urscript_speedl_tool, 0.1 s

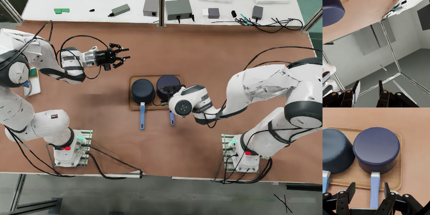R 68 995 452, -8 86 50, 99 1 13, 61. L -180 831 663, 99 -8 14, -16 -41 90, 40. Camera 1153, 1 93 38, 100 -1 0

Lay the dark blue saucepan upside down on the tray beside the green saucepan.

speedl(in_tool([0.000, 0.003, 0.002, 0.00, 0.00, 0.00]), a=5) # right
rq_move(82) # right
speedl(in_tool([0.000, 0.000, 0.000, 0.00, 0.00, 0.00]), a=5) # left
rq_move(140) # left
